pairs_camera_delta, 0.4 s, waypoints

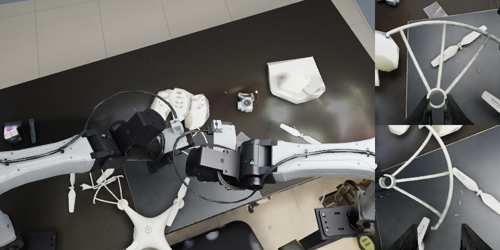R 49 89 908, -29 -4 96, 96 3 29, 37. L -28 62 942, 60 8 79, 30 90 -32, 14. Camera 1010, -1 -43 -90

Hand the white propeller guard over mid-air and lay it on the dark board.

R: position x=-6 y=+6 z=+18 rotation rx=-0.7 ry=+0.5 rz=-0.7 grip=-1 | L: position x=+0 y=+1 z=-1 rotation rx=-0.5 ry=-0.1 rz=+0.5 grip=-4
